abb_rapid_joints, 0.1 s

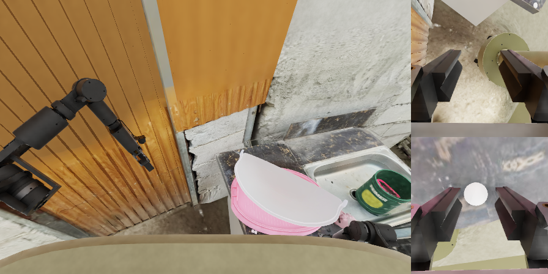R joints -101 65 91 -76 27 67 1, 310 -476 23, 0 0 -100, -14 -99 0, 36. L joints -137 -81 131 -68 -57 95 18, 550 231 377, -14 -37 -92, -80 -50 32, 41. Torso joints 433. Base. Camera 117 2 1018, 67 0 -74, 0 -100 0
T_ROB_R: MoveAbsJ [-101.2,64.8,91.1,-76.1,27.0,66.8,1.0], vmax, fine, tool0;
T_ROB_R: g_MoveTo 36.4;
T_ROB_L: MoveAbsJ [-137.1,-81.3,131.0,-68.0,-57.3,95.3,18.5], vmax, fine, tool0;
T_ROB_L: g_MoveTo 41.5;
Set_torso [433.0];
Set_base [0.0,0.0,0.0];

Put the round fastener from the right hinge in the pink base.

T_ROB_R: MoveAbsJ [-101.0,64.9,91.0,-75.4,27.0,66.2,0.8], vmax, fine, tool0;
T_ROB_R: g_MoveTo 36.8;
T_ROB_L: g_MoveTo 43.6;
Set_base [0.2,-0.2,0.0];
